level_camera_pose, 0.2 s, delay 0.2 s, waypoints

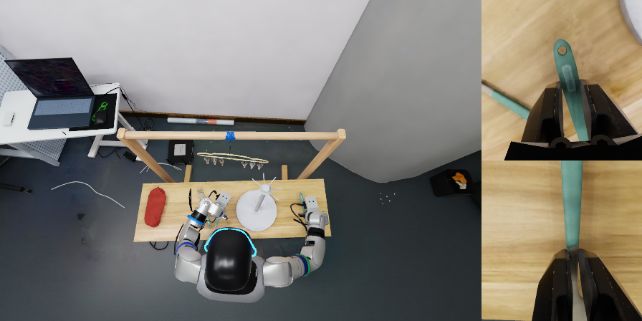R 330 1116 156, -4 96 28, 100 2 9, 9. L -85 1112 171, 7 99 14, 88 0 -47, 16. Camera 1161, 1 93 37, 100 -1 0
R582779289496596528600502509009 L479778293507599514588500453016

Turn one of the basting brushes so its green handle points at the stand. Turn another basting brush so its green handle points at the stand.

R582778285488596526591500541000 L484778284512599510566500425000
